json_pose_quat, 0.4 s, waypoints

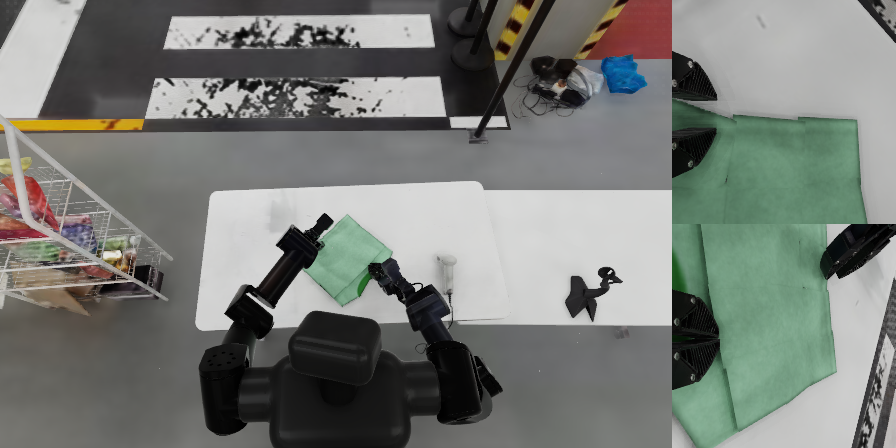R 431 -147 24, 63 42 -65, 56 -83 1, 0. L 553 71 24, 38 -16 -91, -69 -71 -16, 25. Camera 7 -4 1405, 41 0 -91, -4 -100 -1
{"right": {"position": [0.431, -0.147, 0.024], "rotation": [0.119, -0.869, -0.264, -0.402], "gripper": 0.000}, "left": {"position": [0.553, 0.071, 0.024], "rotation": [0.001, -0.900, 0.383, -0.210], "gripper": 0.025}}

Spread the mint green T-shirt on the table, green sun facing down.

{"right": {"position": [0.433, -0.146, 0.020], "rotation": [0.120, -0.868, -0.264, -0.403]}, "left": {"position": [0.551, 0.075, 0.014], "rotation": [0.007, -0.900, 0.384, -0.208], "gripper": 0.000}}
